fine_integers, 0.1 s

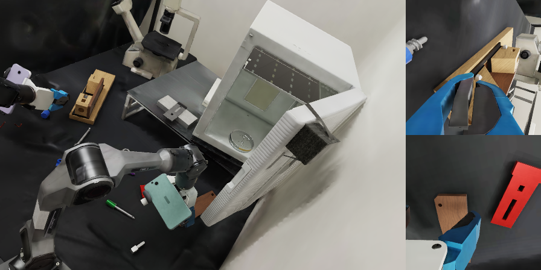R 353 -475 69, 16 -8 -98, 38 92 -1, 89. L 421 129 74, 79 20 -58, 56 14 81, 0. Camera -174 -509 867, 74 13 -66, 47 -80 37
35334,-47466,6919,5774,29112,-667,8941,42136,12873,7371,14624,18791,9682,0

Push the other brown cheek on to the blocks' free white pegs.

35701,-47502,3541,5764,29097,-706,9013,42145,12859,7378,14622,18790,9679,0
